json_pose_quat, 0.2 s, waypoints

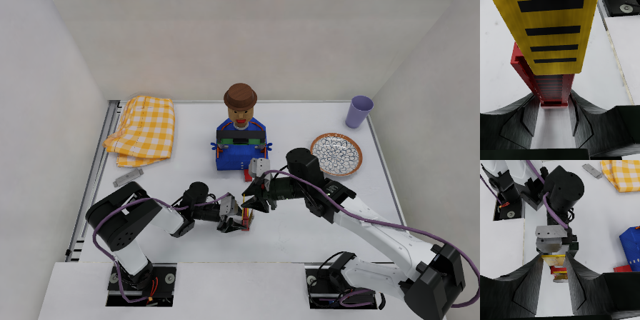R 174 -13 227, 3 95 -32, 100 -5 -5, 30. L 177 -11 47, -4 -97 -26, -100 5 -1, 40. Camera -139 -17 935, 53 2 -85, 1 -100 -2
{"right": {"position": [0.174, -0.013, 0.227], "rotation": [0.417, -0.596, -0.550, -0.409], "gripper": 0.030}, "left": {"position": [0.177, -0.011, 0.047], "rotation": [0.438, 0.544, -0.576, 0.425], "gripper": 0.040}}

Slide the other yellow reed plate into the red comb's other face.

{"right": {"position": [0.177, -0.013, 0.240], "rotation": [0.411, -0.581, -0.554, -0.431], "gripper": 0.000}, "left": {"gripper": 0.030}}
